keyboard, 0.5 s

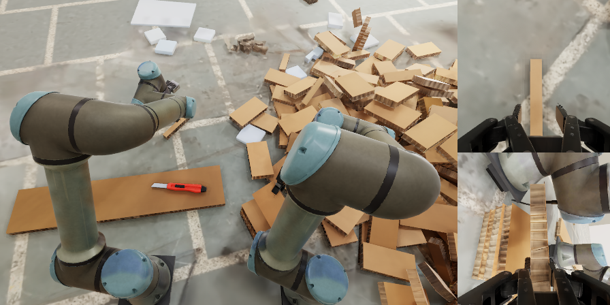R 180 837 361, -55 50 -67, -45 -85 -27, 26. L -244 936 766, 11 98 14, 80 0 -60, 54. Camera 1031, 1 85 52, 100 -1 0

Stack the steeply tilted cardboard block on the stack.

R> a26 f10 s11 k2 e1 x26 L> f1 x1
